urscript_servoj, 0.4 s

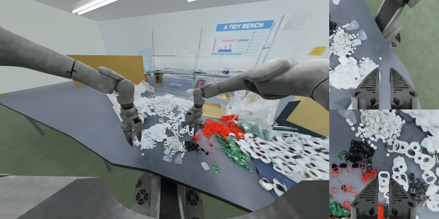R joints 18 -23 -139 -61 32 6 60, 344 -204 18, 0 0 -100, 86 51 0, 39. L joints -48 52 145 -124 -16 9 -61, 154 201 111, 0 0 -100, -68 73 0, 42. Base. Camera -239 28 561, 87 0 -50, 1 -100 1
servoj([0.3087, -0.3998, -2.4185, -1.0589, 0.5534, 0.1114, 1.0459]) # right
rq_move(172) # right
servoj([-0.8314, 0.9085, 2.5257, -2.1709, -0.2854, 0.1612, -1.0567]) # left
rq_move(166) # left
set_base([0.000, 0.000, 0.0000])

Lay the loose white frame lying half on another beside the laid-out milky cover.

servoj([0.3446, -0.4129, -2.4205, -1.0979, 0.5591, 0.0994, 1.0558]) # right
rq_move(182) # right
rq_move(164) # left
set_base([0.000, 0.000, 0.0002])
